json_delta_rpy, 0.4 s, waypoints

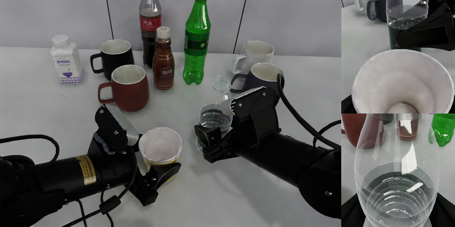R 308 -110 74, 77 50 -40, 55 -84 1, 60. L 245 -13 59, 55 -74 -38, -80 -60 0, 65. Camera 0 -28 398, 72 0 -70, 2 -100 2

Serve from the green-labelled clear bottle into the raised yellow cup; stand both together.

{"right": {"position": {"x": 0.4, "y": 0.2, "z": -2.9}, "rotation": {"roll": 0.1, "pitch": -0.1, "yaw": 0.0}, "grip": 0.53}, "left": {"position": {"x": -1.2, "y": 5.5, "z": -7.1}, "rotation": {"roll": 0.8, "pitch": 0.6, "yaw": 0.3}, "grip": 0.59}}
